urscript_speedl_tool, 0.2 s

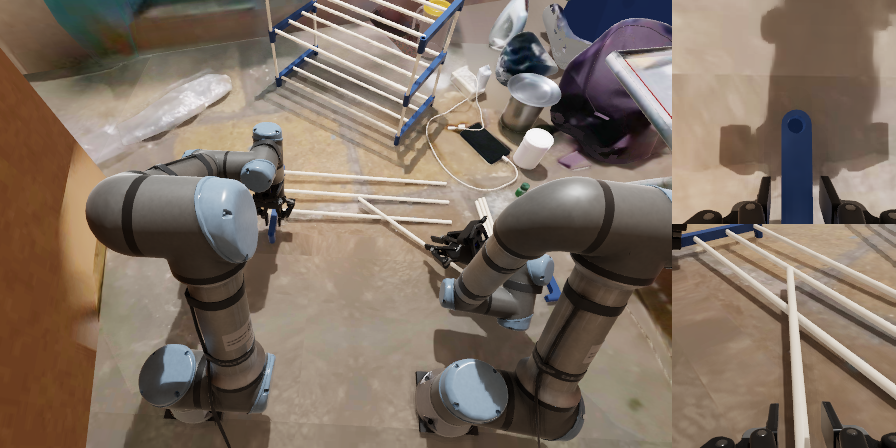R 294 950 527, -63 57 53, 65 1 76, 32. L -185 966 609, -6 96 -26, -100 -5 5, 36. Camera 1004, 1 85 53, 100 -1 0

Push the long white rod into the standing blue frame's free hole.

speedl(in_tool([-0.036, 0.003, 0.018, 0.00, 0.00, 0.00]), a=5) # right
rq_move(161) # right
speedl(in_tool([-0.002, 0.000, 0.000, 0.00, 0.00, 0.00]), a=5) # left
rq_move(167) # left
